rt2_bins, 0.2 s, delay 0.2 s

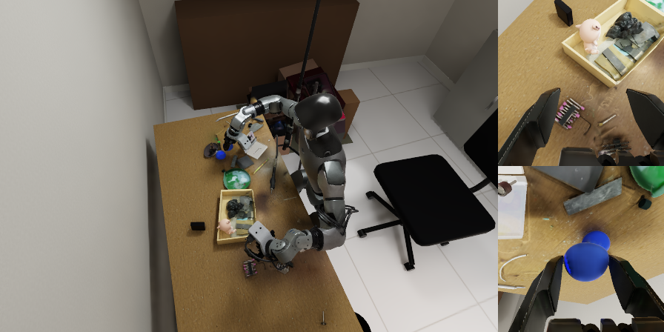R 308 -252 78, 25 -12 -96, 68 73 9, 47. L 284 249 132, 41 -55 -72, -80 -60 1, 72. Camera 378 626 1079, -11 -59 -80, -98 17 1

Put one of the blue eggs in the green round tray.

0 130 165 119 133 132 168 248 128 128 128 128 128 128 29
